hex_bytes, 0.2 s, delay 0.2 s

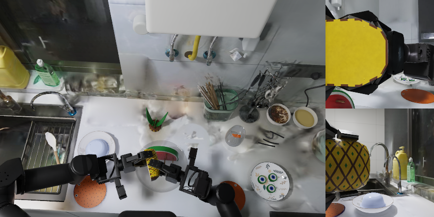R -26 1067 287, -94 0 34, 0 100 0, 82. L -20 1067 320, 96 1 27, 0 100 -1, 82. Camera 1252, 2 89 45, 100 -2 0

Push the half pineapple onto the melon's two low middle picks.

8018057FF7FD7F98099CD7FF7FA8018058117FE046
